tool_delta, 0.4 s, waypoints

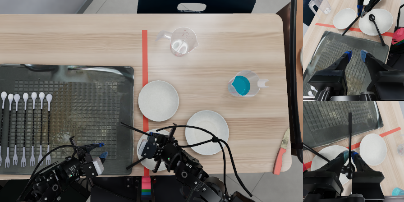R 28 783 -57, -49 76 42, 36 -26 90, 6. L -121 759 -97, 65 65 41, 33 25 -91, 24. Camera 857, 4 100 7, 100 -4 0

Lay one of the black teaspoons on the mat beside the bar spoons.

R503471485517505464494 L553515538479503534501
